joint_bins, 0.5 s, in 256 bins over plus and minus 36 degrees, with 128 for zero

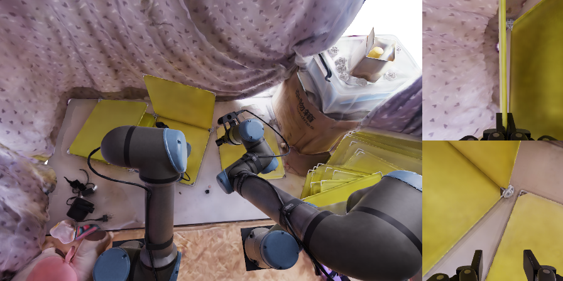R joints -59 -90 -136 -22 88 7, 473 -154 216, 36 16 -92, 40 -92 0, 46. L joints -99 -138 -122 36 156 47, 543 293 176, 46 84 -29, -11 -28 -96, 4. Camera 64 -7 1098, 41 -8 -91, -9 -99 5

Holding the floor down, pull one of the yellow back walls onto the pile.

128 128 128 128 128 128 134 127 110 141 142 132 136 54
